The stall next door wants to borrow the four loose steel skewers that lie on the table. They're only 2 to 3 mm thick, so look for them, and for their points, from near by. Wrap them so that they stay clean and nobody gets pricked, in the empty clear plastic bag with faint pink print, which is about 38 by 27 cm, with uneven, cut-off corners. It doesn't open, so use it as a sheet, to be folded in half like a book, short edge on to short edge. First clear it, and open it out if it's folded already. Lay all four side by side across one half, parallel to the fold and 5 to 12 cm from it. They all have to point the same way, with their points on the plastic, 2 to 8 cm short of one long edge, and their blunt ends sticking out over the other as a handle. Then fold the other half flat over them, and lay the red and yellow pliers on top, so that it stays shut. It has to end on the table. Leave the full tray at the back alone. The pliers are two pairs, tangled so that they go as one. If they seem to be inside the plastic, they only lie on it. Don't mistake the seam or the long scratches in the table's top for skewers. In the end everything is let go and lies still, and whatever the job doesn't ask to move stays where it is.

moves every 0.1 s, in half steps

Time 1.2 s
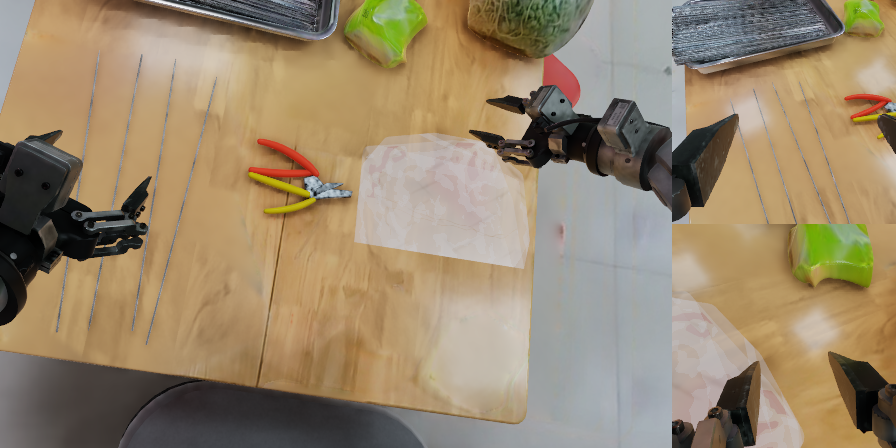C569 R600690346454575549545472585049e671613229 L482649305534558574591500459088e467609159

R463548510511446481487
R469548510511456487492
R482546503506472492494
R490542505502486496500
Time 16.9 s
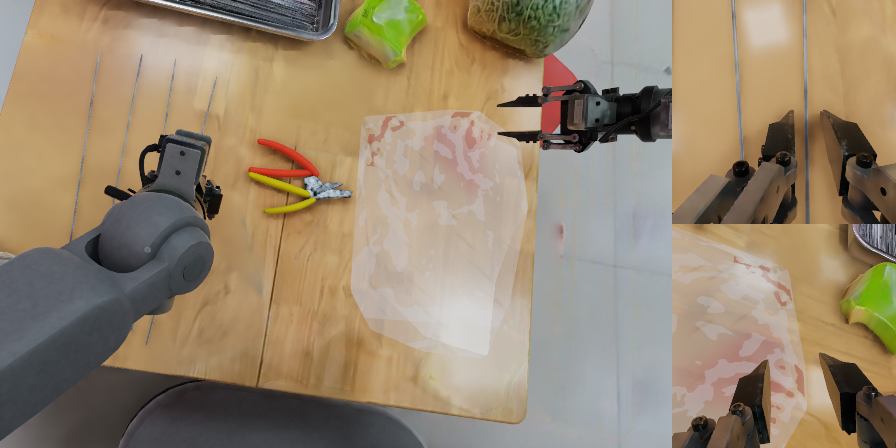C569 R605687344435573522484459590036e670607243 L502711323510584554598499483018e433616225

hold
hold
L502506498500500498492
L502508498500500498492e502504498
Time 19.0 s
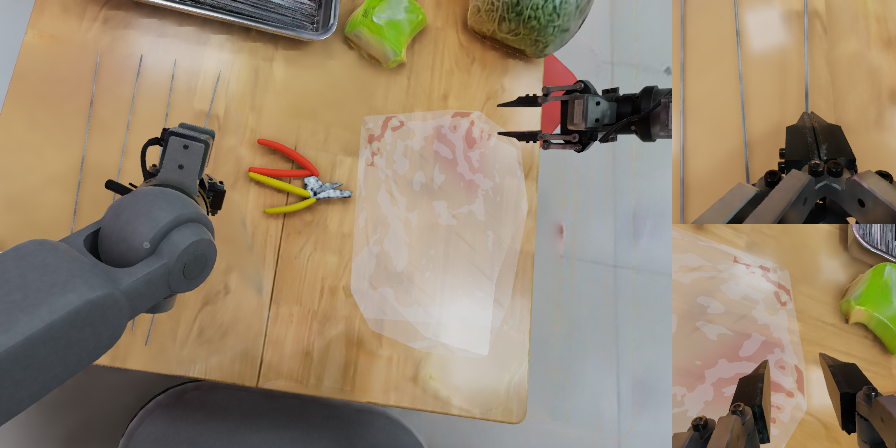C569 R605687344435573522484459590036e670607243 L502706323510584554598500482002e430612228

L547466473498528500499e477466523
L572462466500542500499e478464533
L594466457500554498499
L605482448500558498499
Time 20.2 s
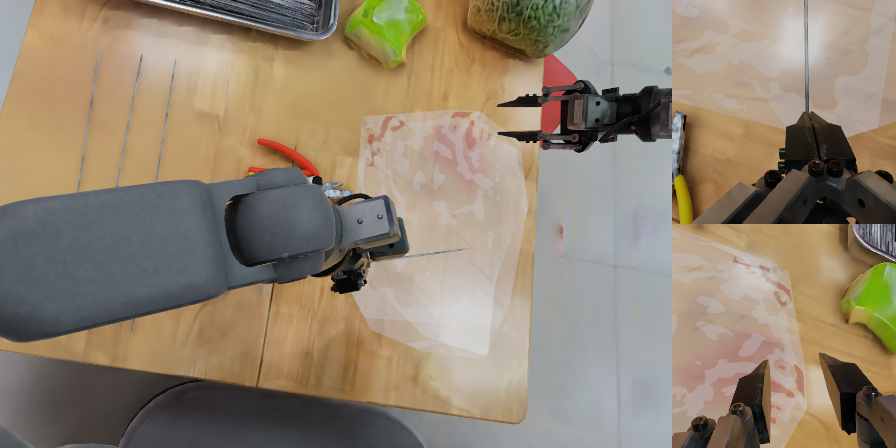C569 R605687344435573522484459590036e670607243 L561699293553584509519499402002e438611259

L572528468502544502499
L549536475500532502499e550502563
L529540488500520502499e539498548
L508542496500510502499
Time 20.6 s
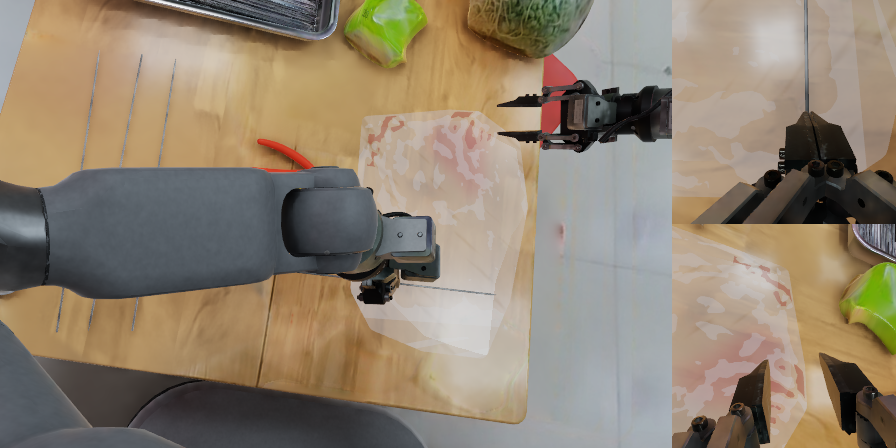C569 R605687344435573522484459590036e670607243 L573705288554584496493500400002e449613272

L500538500
L494530502
L498522498
L498514498
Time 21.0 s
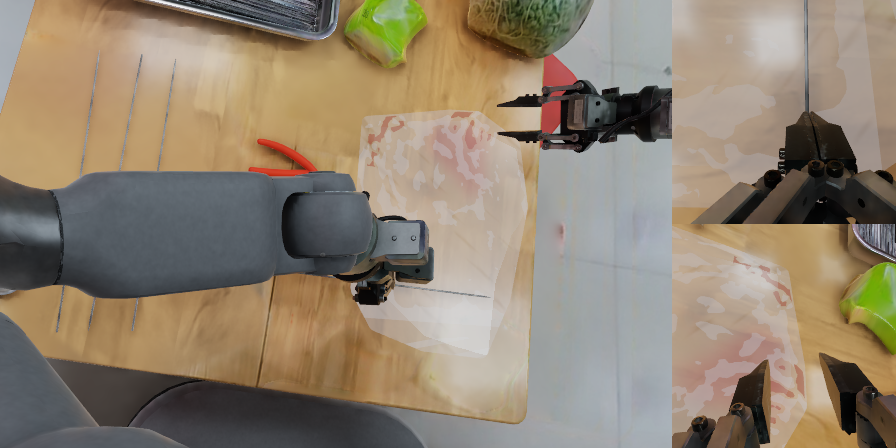C569 R605687344435573522484459590036e670607243 L573710288554584496493500400002e451614272

L498508498e503494510
Le503492510
hold
hold
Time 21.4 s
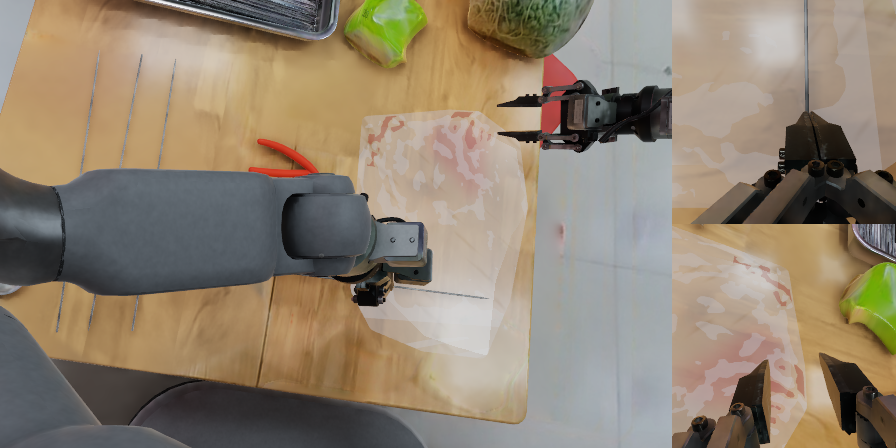C569 R605687344435573522484459590036e670607243 L573711288553584496493500400002e451613273

hold
L500500500500500500514
L500500500500500500509
L500500500500500500507
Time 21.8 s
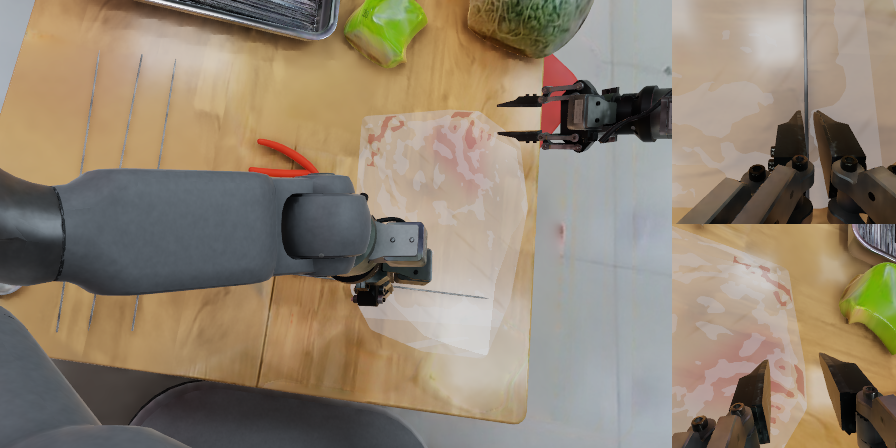C569 R605687344435573522484459590036e670607243 L573711288553584496493500400010e451613274

hold
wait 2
L500490500
L500482500
L496466502500498500500
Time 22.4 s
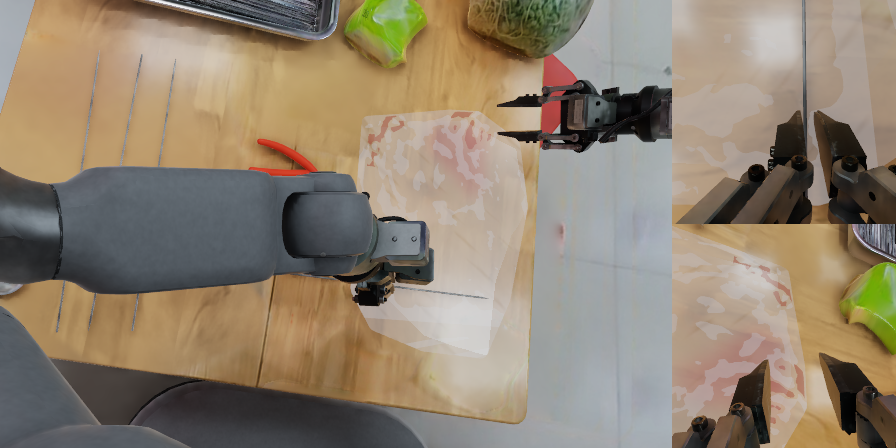C569 R605687344435573522484459590036e670607243 L573709288553585496493500400010e450612273

L492454504500496500500
L475450515500484500500
L459452522500474498500e453468479
L432470530500462498500e437468457
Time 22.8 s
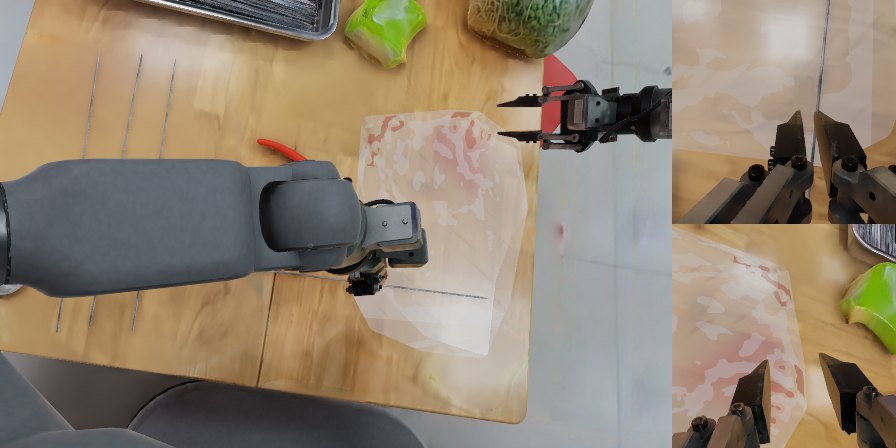C569 R605687344435573522484459590036e670607243 L567701291553585502505499400010e444608271

L412484539502452500500
L398494540500446500500
L398496540498444498500
L396498544498444500500
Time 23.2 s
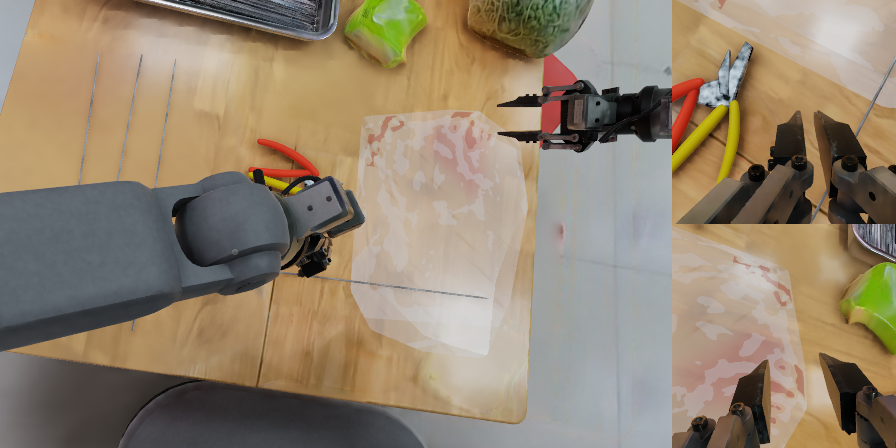C569 R605687344435573522484459590036e670607243 L544699303547584525548500412010e430602255

L396500544500444500500
L396498546500444500505
L392500544498444500505e472468466
L395498548500444500505e478472473
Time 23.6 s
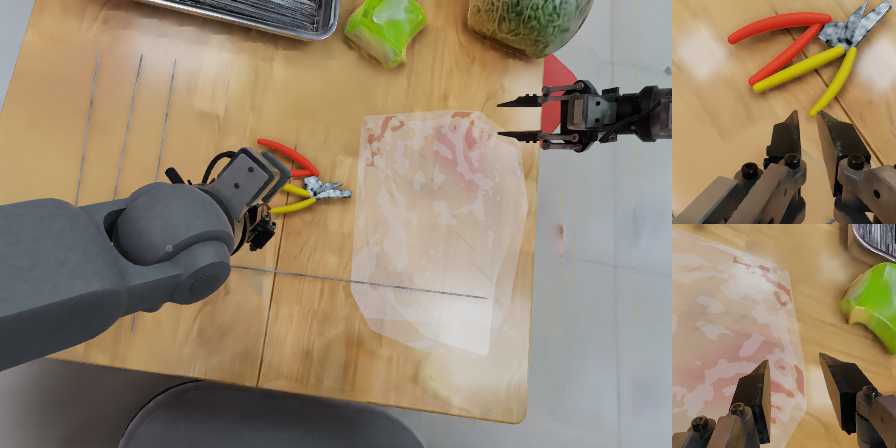C569 R605687344435573522484459590036e670607243 L522699313533585542580499440014e424597247

L393500548500444500500
L394510546500444500500
L391518548500444502500
L410528539500454502500
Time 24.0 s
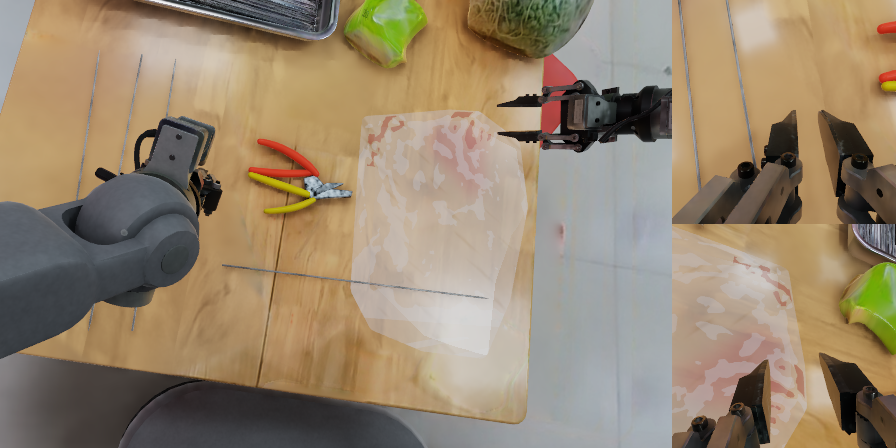C569 R605687344435573522484459590036e670607243 L500701322513584552597499477016e422595243

L426530534500464500500
L453534519500476500500
L467532514500486502500e509526487
L488526503e509524487
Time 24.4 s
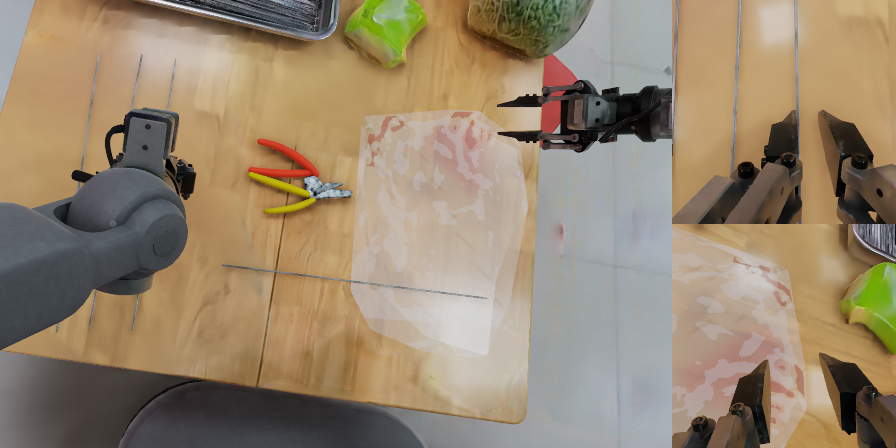C569 R605687344435573522484459590036e670607243 L492706326505585553600499492016e423599242

L492518500
L498508500
L500504500
hold
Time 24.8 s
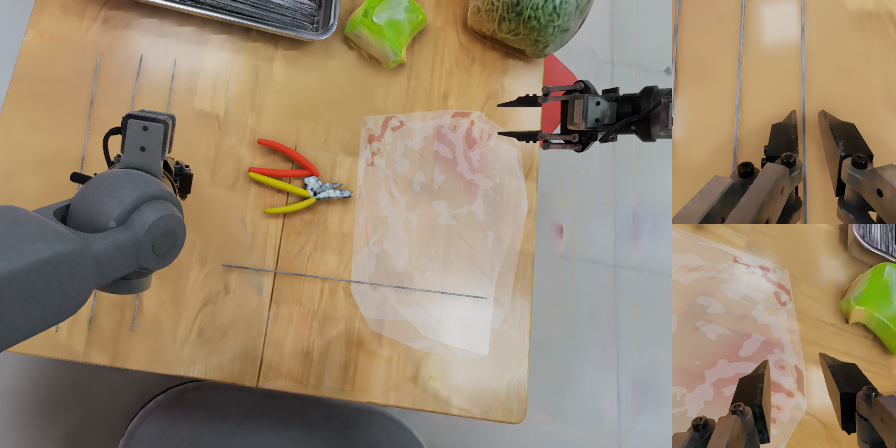C569 R605687344435573522484459590036e670607243 L491709327505585553600499493016e424600241

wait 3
L498504498
L498510498
L498508500
L500508498
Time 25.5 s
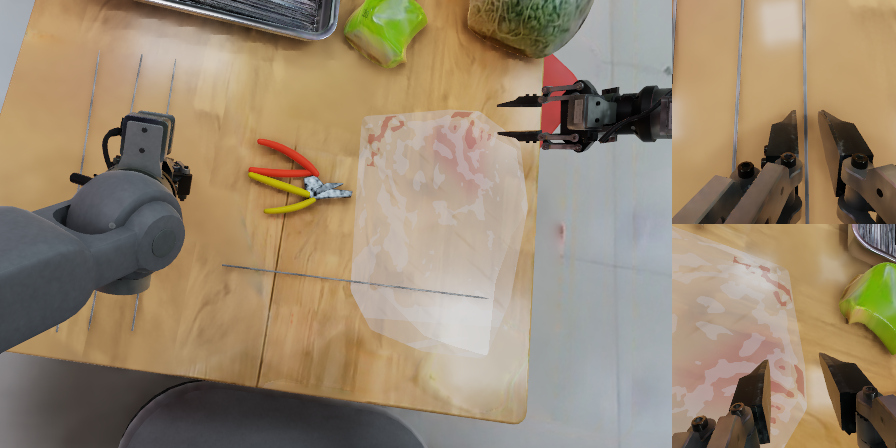C569 R605687344435573522484459590036e670607243 L491710327505585553600499493016e424601241

L500508498
L500510498
L500508498
L500508498
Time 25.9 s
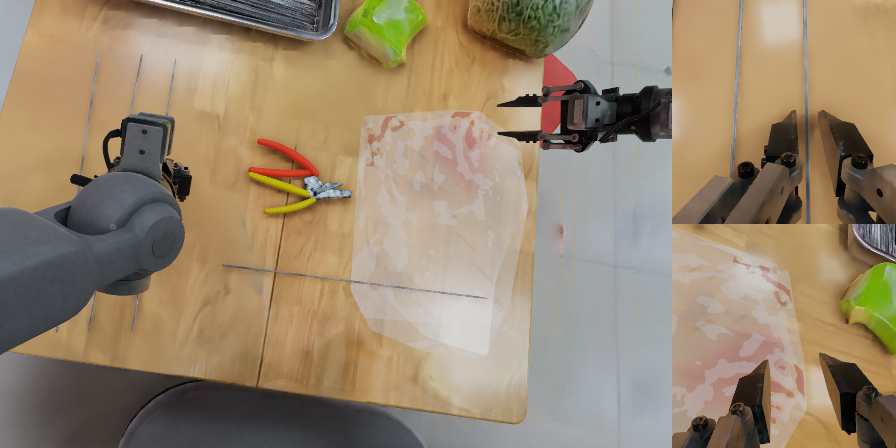C569 R605687344435573522484459590036e670607243 L491711327505585553600499493016e425601241

L500508498
L500508498
L500510496
L500500500
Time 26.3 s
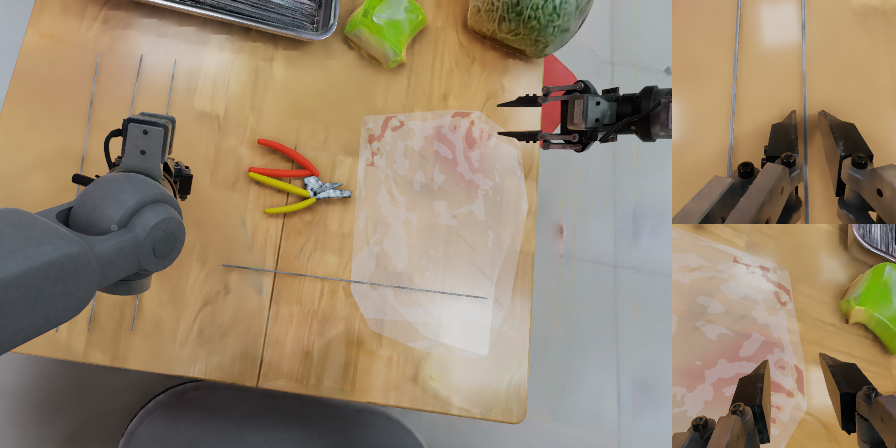C569 R605687344435573522484459590036e670607243 L491711327505584554600499493016e425602241

L500500500500500500500
hold
hold
L500506498500500500494
L500510498500500500494
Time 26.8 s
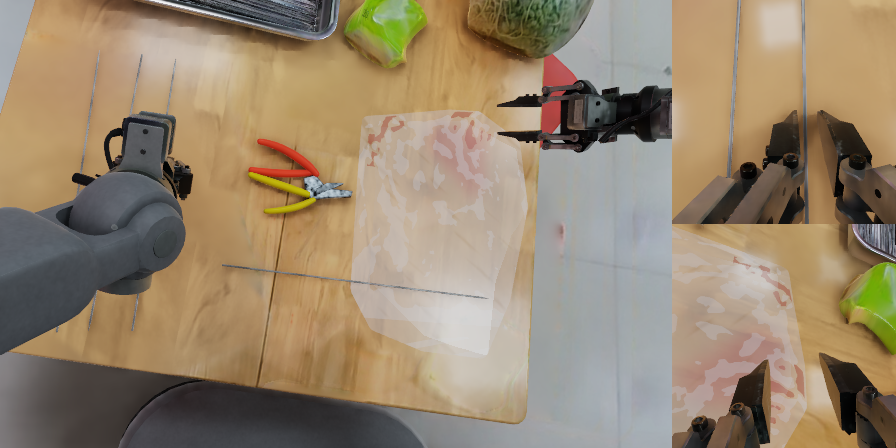C569 R605687344435573522484459590036e670607243 L492712328505584554600499493013e425602241

L500510498500500500486
L496510494498500500490
L494508494
L496508494
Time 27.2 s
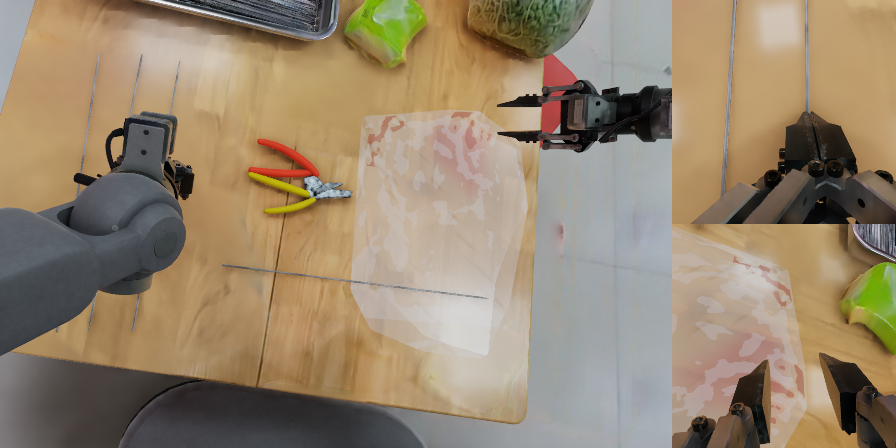C569 R605687344435573522484459590036e670607243 L492712328506584554600498492002e425602241

L496498494
L496488494
L496478496
L502470502
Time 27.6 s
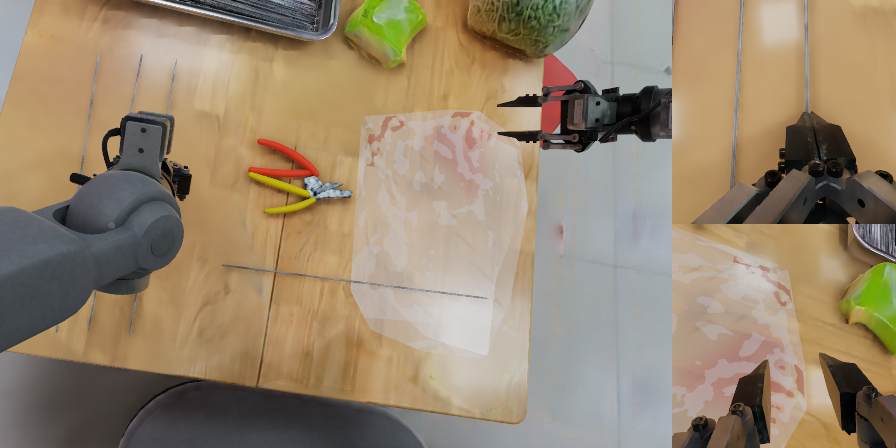C569 R605687344435573522484459590036e670607243 L491710327505584553600499493002e424601241

L502480504
L504490504
L502496502
hold
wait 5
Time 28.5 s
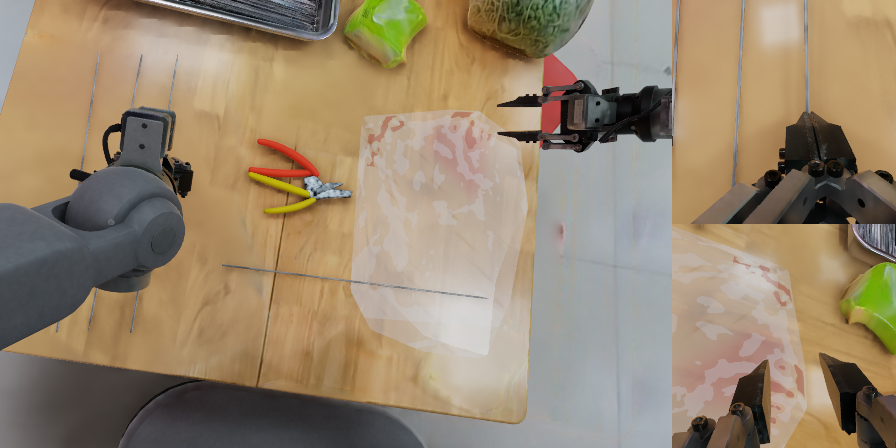C569 R605687344435573522484459590036e670607243 L491708327505584554600499492002e424600241

hold
L504492498500502500499
L508484496500504500499
L531472488500518500499
L555462479500528500499
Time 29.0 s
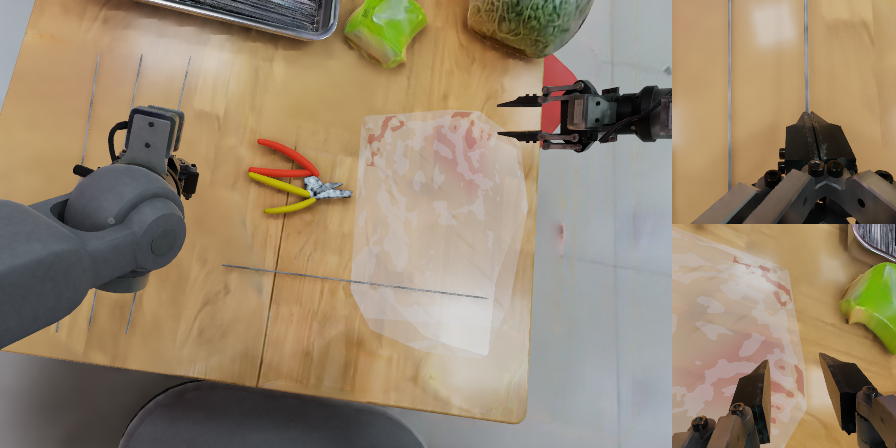C569 R605687344435573522484459590036e670607243 L495704326509584553599499484002e423598241

L586464463500544500499
L609470452500556500499
L617484445500562500499
L621494445500564498499
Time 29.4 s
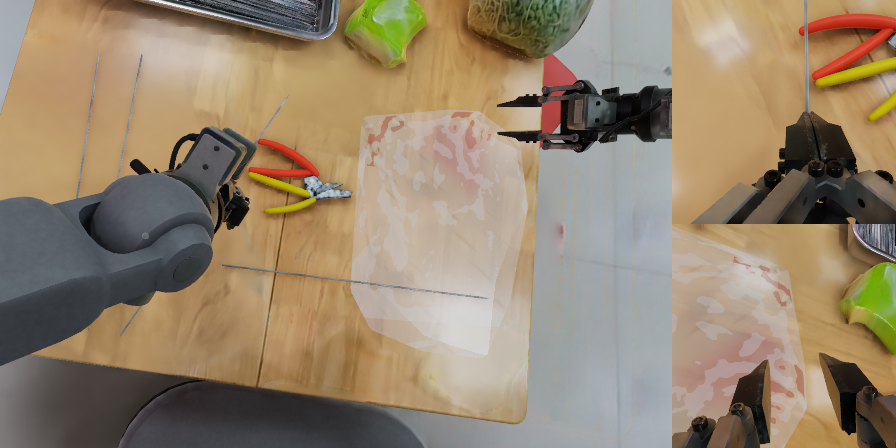C569 R605687344435573522484459590036e670607243 L517699317530584545584500445002e423597245

L621500443498562500499
L619500445500562500499
L621500447500564500499
L613504448498564502499
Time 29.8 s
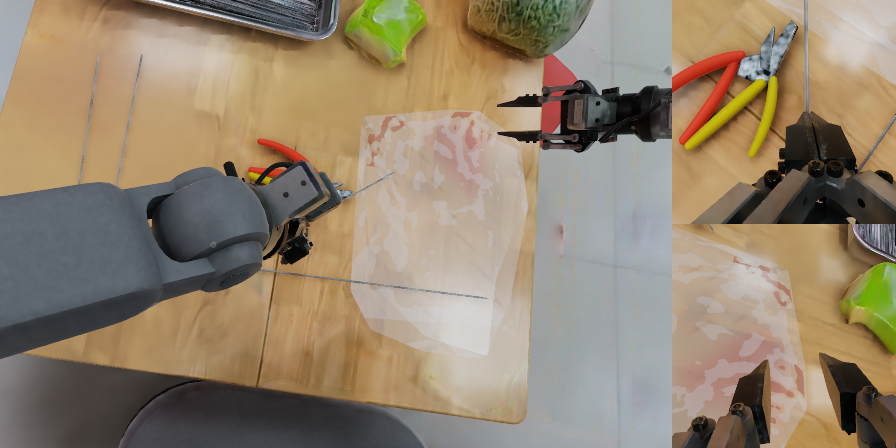C569 R605687344435573522484459590036e670607243 L543699305547585526549500413002e430602254

L615504451500562500499
L613508452500562500499
L600520454500556502499
L584528465502548502499
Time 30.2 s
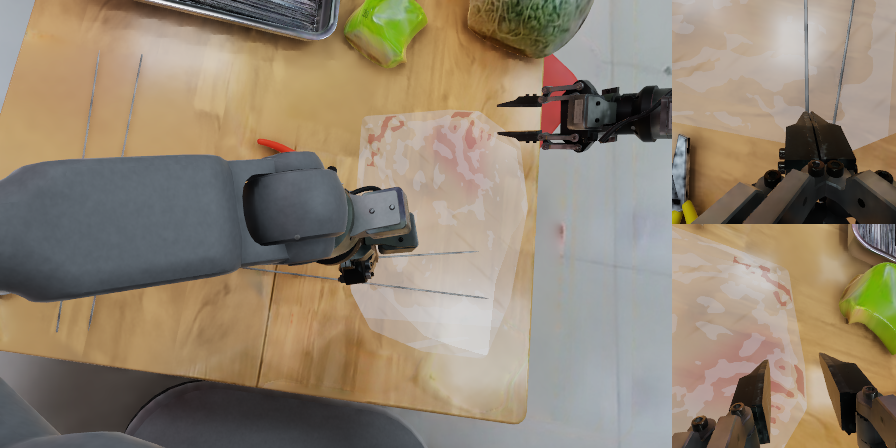C569 R605687344435573522484459590036e670607243 L566700294554584504508500400002e442608269

L557538475500534502499
L535544486500522502499
L510544495500510502499
L500540498e517498517
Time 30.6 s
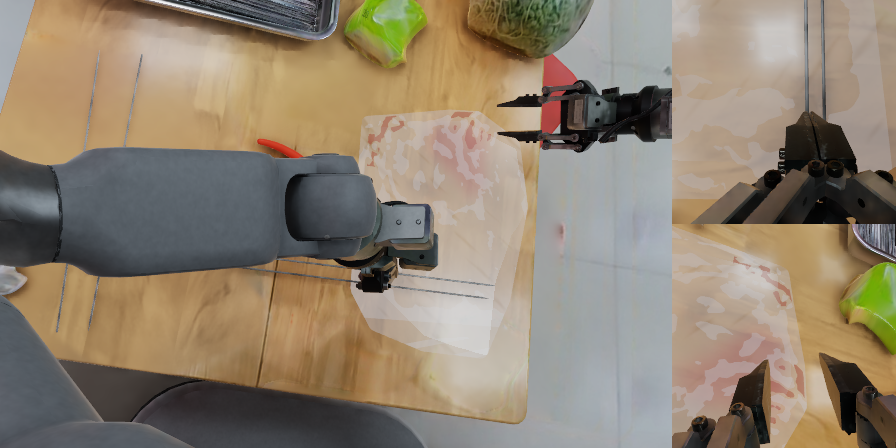C569 R605687344435573522484459590036e670607243 L573707292554584497494500400002e451610276

L496532500e511494515
L496522500
L498512500
L498506498
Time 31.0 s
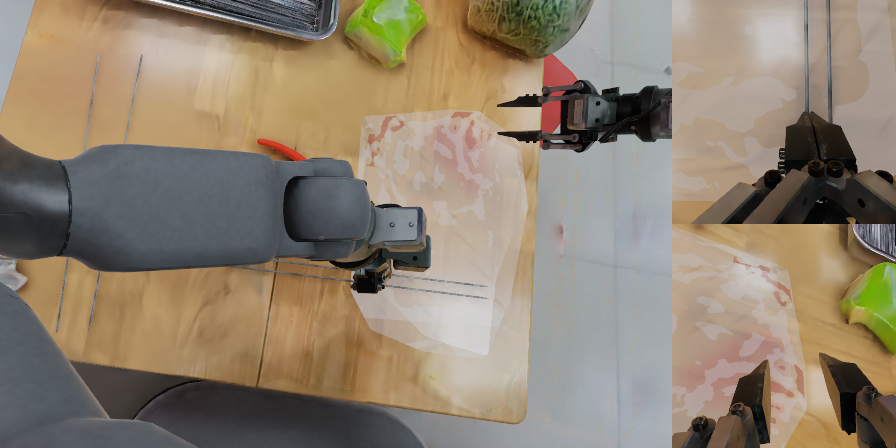C569 R605687344435573522484459590036e670607243 L573711292553585497494500400002e452609278

L500504498
L500504496
L500504496
L500504496
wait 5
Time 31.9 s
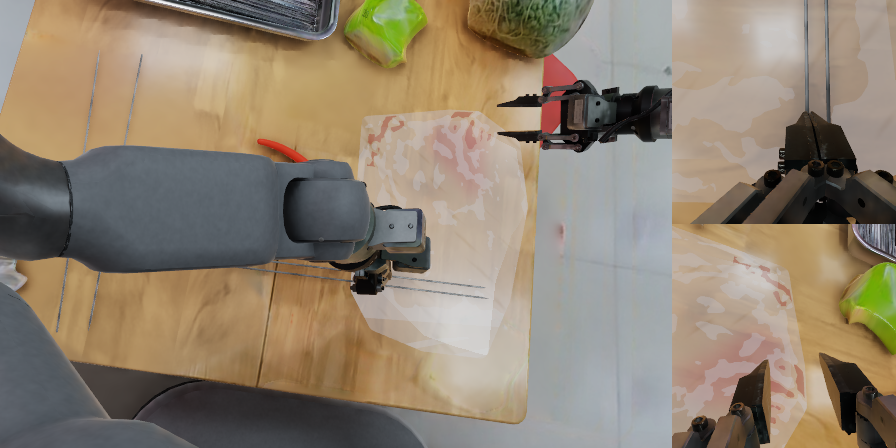C569 R605687344435573522484459590036e670607243 L573711292553585497494500400002e452610278

L500500500500500500514
L500500500500500500509
L500500500500500500506
hold
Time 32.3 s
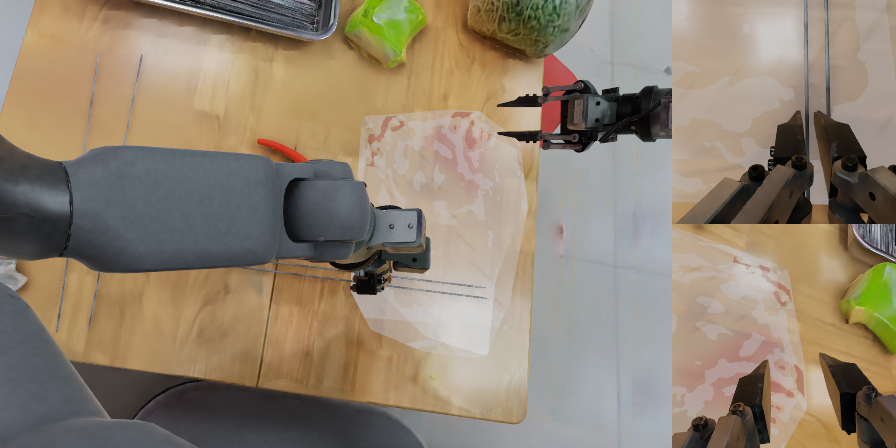C569 R605687344435573522484459590036e670607243 L573711292553585497494500400010e452610278

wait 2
L500490500
L500482500
L498464502500498500500
L494450506500496500500
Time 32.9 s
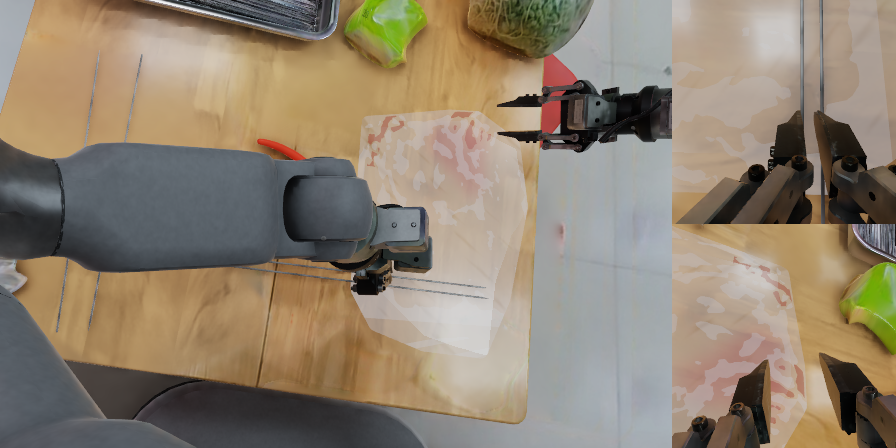C569 R605687344435573522484459590036e670607243 L572709291552585496494499400010e451609278

L473448514502486500500e466468494
L453450519502476502500e451462483
L419468519500466504500
L403478524498458504500
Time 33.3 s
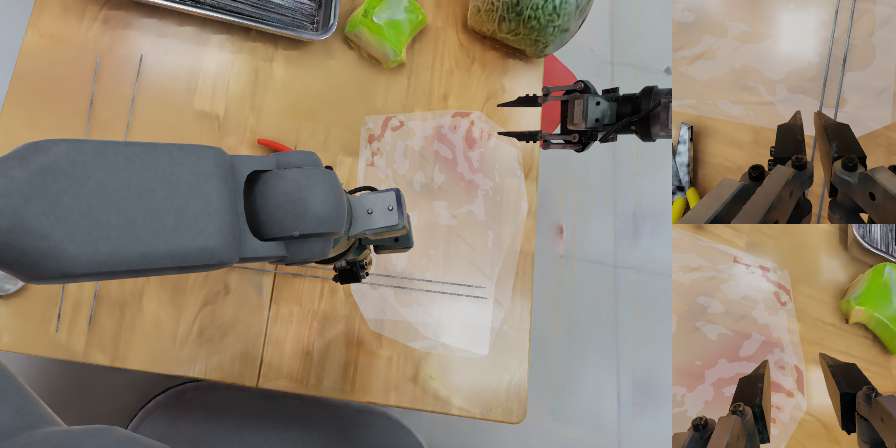C569 R605687344435573522484459590036e670607243 L558700296550586508516500401010e439601271

L385492523496452506500
L387492524498450504500
L383496525498450504500
L383496527496450506500
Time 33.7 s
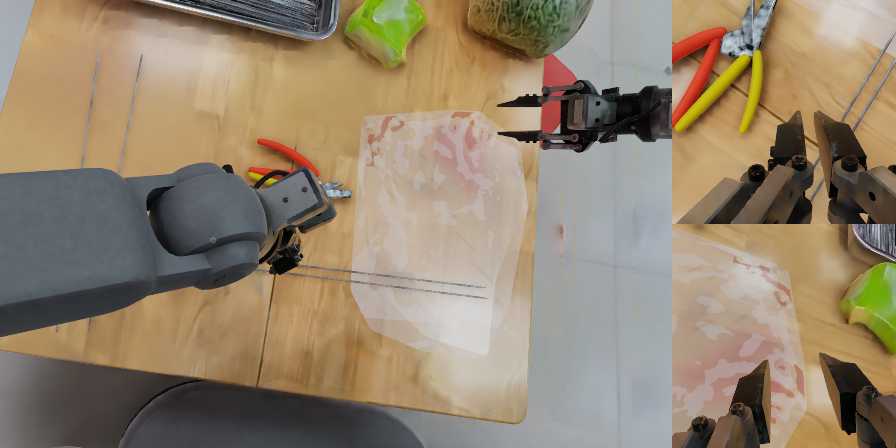C569 R605687344435573522484459590036e670607243 L533700302540589524551500414010e426594257

L381496529496448506505
L384494531496448504505
L381496529496450504505
L380496531496450504500
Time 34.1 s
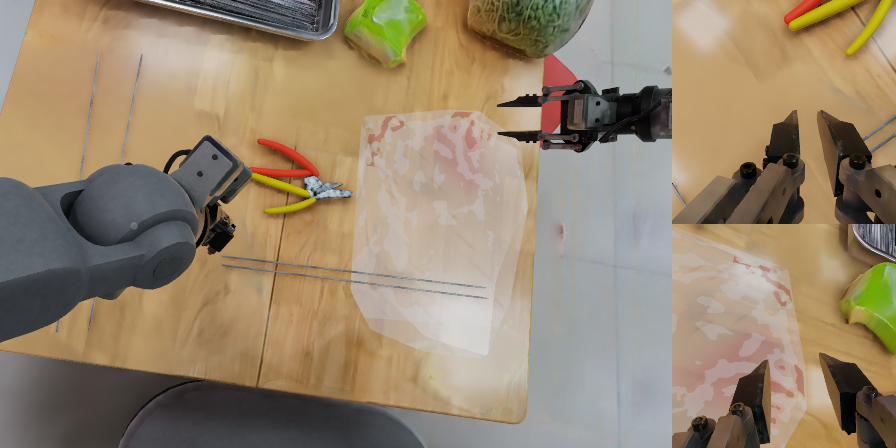C569 R605687344435573522484459590036e670607243 L508699308525591533580500440015e420586247

L380498531494448502500
L376498535494448504500
L376506535496450504500
L378514535496450502500
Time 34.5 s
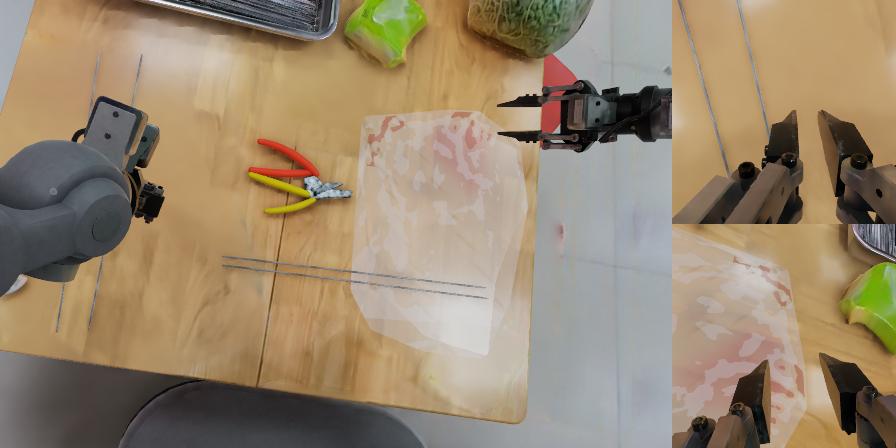C569 R605687344435573522484459590036e670607243 L486700313513592536595499470015e416579243

L393524526494458502500
L411528525496466502500
L443530515498476502500
L465530512500486502500
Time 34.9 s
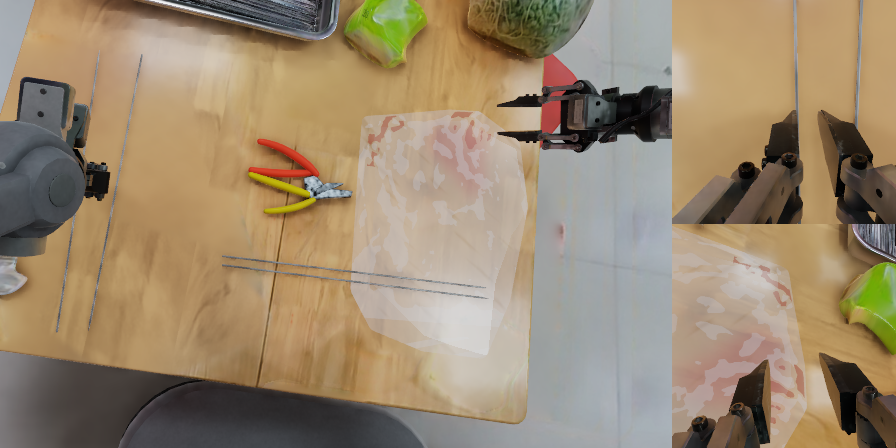C569 R605687344435573522484459590036e670607243 L468705317502594535600500495015e416578242

L488522505
L494518500
L502508498
L502502498
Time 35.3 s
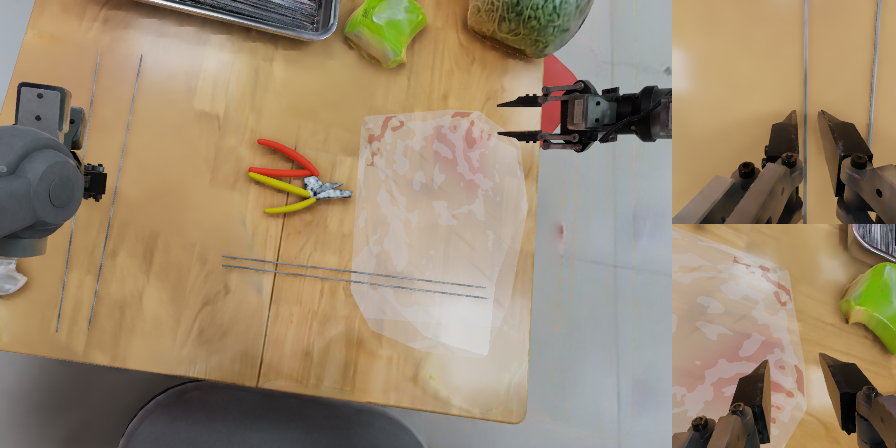C569 R605687344435573522484459590036e670607243 L467709318501594535600500497015e417580243

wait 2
L500504500
L498510500
L498508500
L498506500
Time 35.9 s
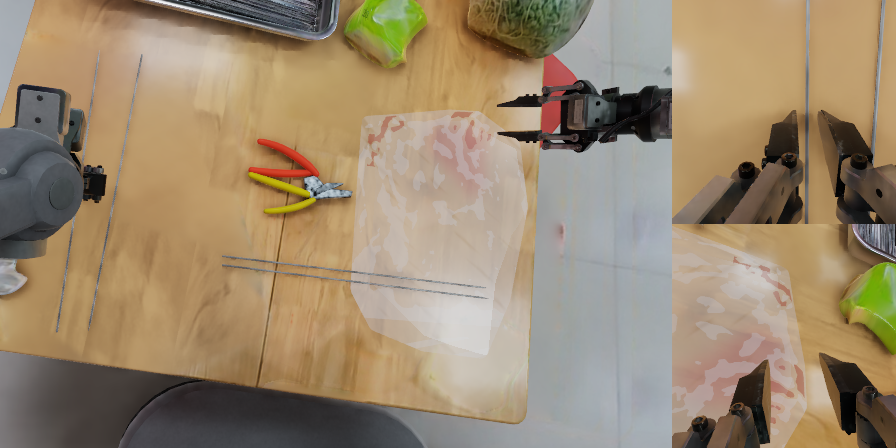C569 R605687344435573522484459590036e670607243 L466710318501594535600500497015e417581243

L500508500
L500508500
L500508500
L500506502
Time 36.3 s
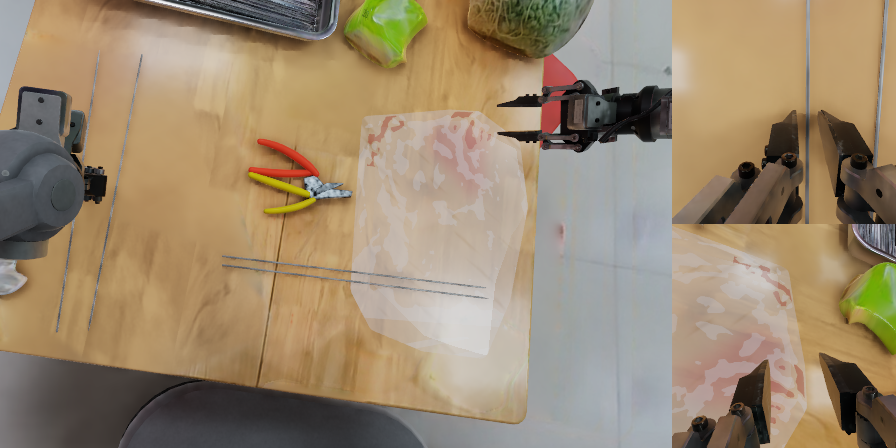C569 R605687344435573522484459590036e670607243 L467711318501594535600500497015e417582243

L500508500
L500508500
L500508498
L500500500
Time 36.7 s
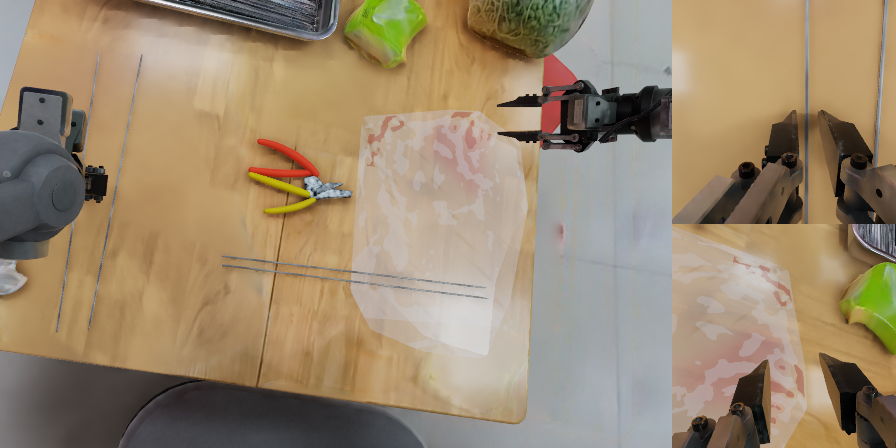C569 R605687344435573522484459590036e670607243 L467712319501593536600500497015e417582244

hold
hold
hold
L500504500500500500495
L500508500500500500495
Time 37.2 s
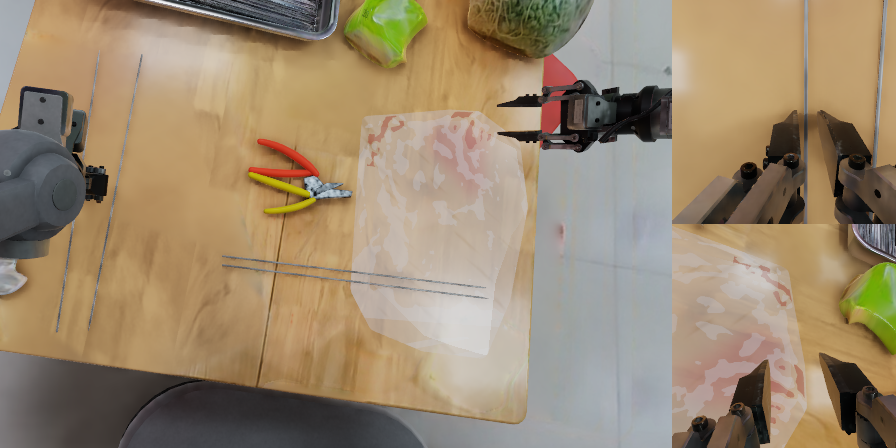C569 R605687344435573522484459590036e670607243 L467712318501594535600500497014e417582244

L498510500500500500486
L496510500500500500489
L494506498
L496504496
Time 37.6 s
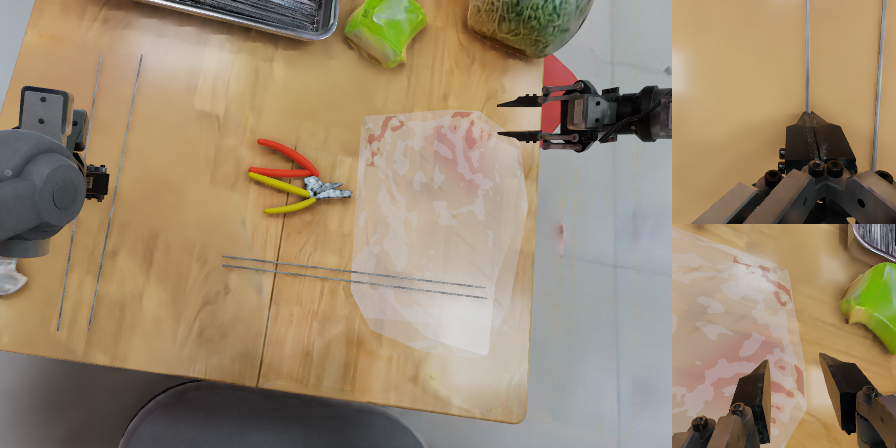C569 R605687344435573522484459590036e670607243 L467712319502593536600499497002e418582244

L496496494
L498486494
L500476496
L504470502
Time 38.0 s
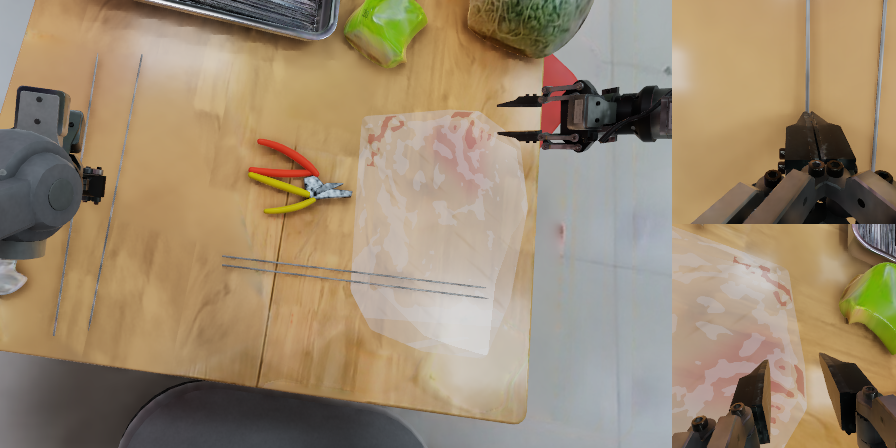C569 R605687344435573522484459590036e670607243 L466710318501594535600500497002e417581243

L502478508
L504490506
L502496504
L502496504
L502496504
L502496504
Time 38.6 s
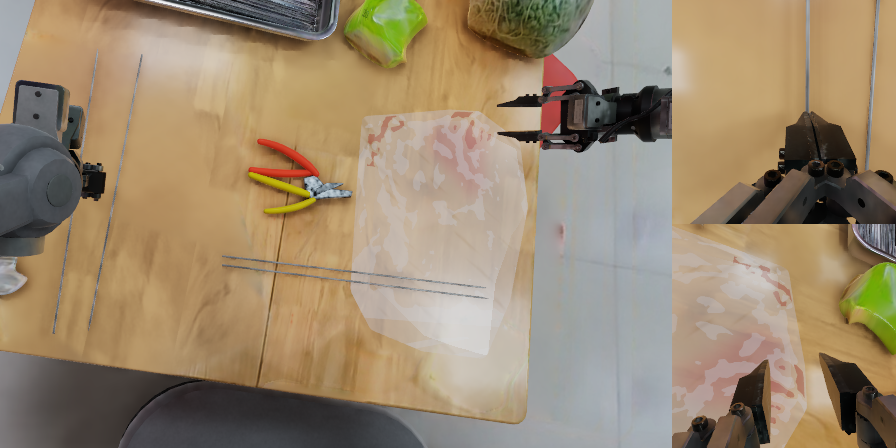C569 R605687345435573522484459590036e670607243 L467708318501594535600500497002e417579243

L500498504
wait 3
L504492500
L508484498500504500499
L536472492500516500499
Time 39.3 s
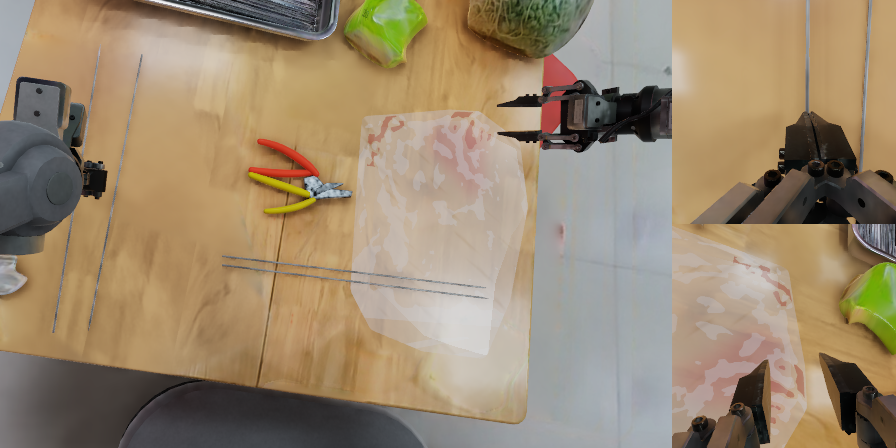C569 R605687345435573522484459590036e670607243 L468706318502594535600500494002e416579243

L557464489500526500499
L593466479500540498499
L613470472500550500499
L628484465498556498499
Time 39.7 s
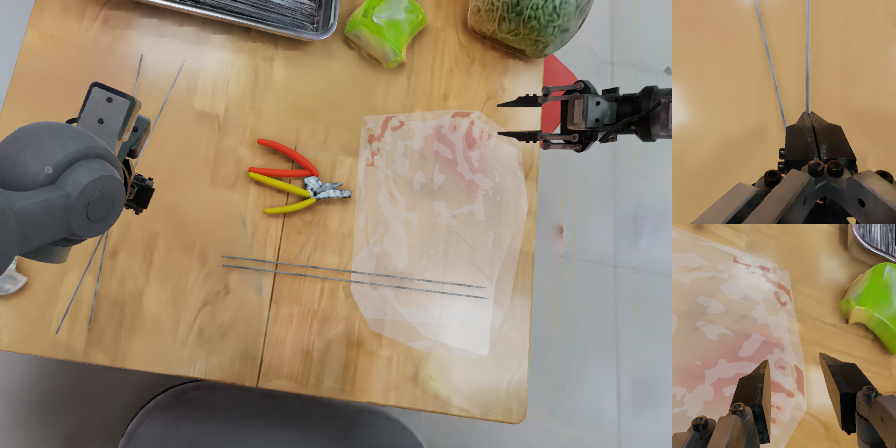C569 R605687345435573522484459590036e670607243 L486699314512594533593501464002e417580245

L634494466500558498499
L628500467500556500499
L630502465498556498499
L628500467498558498499
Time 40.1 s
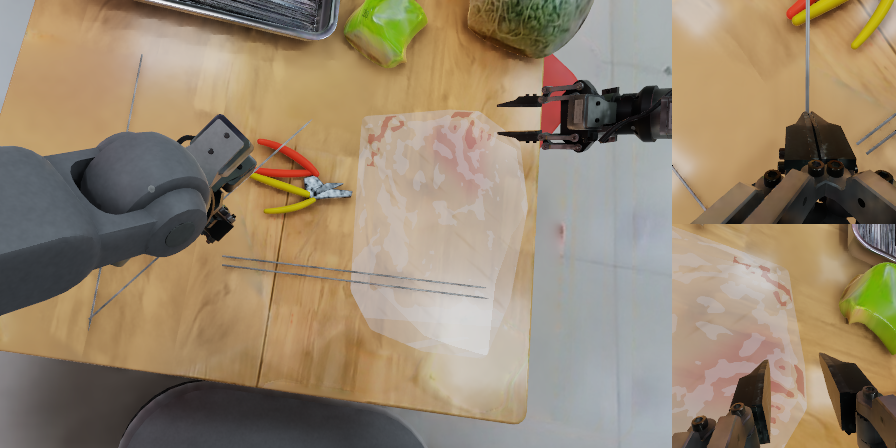C569 R605687345435573522484459590036e670607243 L510699309523594526574500432002e421588251

L626500467498558500499
L622500469500556502499
L617502473502558502499
L617506471500560502499
